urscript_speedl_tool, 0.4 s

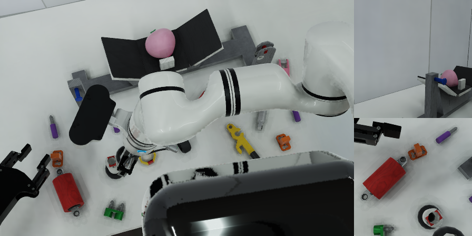R -93 818 248, -24 97 8, 31 0 95, 42. L -264 792 236, 45 20 87, 89 0 -46, 36. Camera 922, 0 93 37, 100 0 0

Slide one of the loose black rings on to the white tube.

speedl(in_tool([0.046, -0.014, 0.023, 0.00, -0.01, -0.02]), a=5) # right
rq_move(255) # right
speedl(in_tool([0.000, 0.000, 0.000, 0.00, 0.00, 0.00]), a=5) # left
rq_move(85) # left
